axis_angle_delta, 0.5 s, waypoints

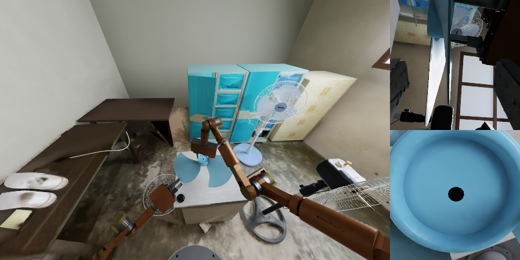R 641 -56 841, 1 0 -100, -37 -93 0, 66. L 489 91 820, 71 -70 7, 6 16 99, 40. Base. Camera 207 -1 1459, 76 0 -65, 0 -100 0

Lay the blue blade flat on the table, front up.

right position: 0.0 0.0 0.0; rotation: 0.92 0.16 0.37 0.5; gripper: 2.5
left position: 3.0 -2.6 0.4; gripper: 4.0
base: 0.0 0.0 -0.1
